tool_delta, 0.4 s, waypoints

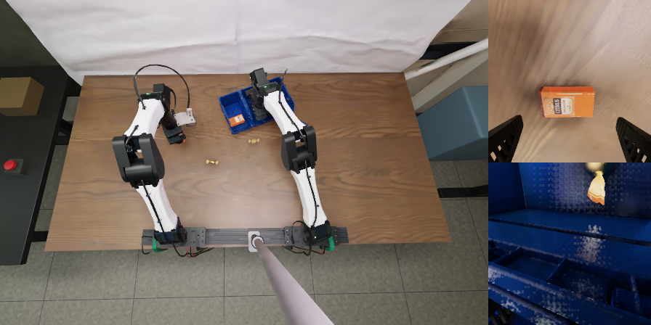R 45 876 537, -14 93 35, 37 38 -85, 88. L -298 860 398, -1 100 1, 44 1 -90, 89. Camera 913, -1 96 29, 100 1 0

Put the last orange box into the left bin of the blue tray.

R501486474505501499501 L499500528500500498501
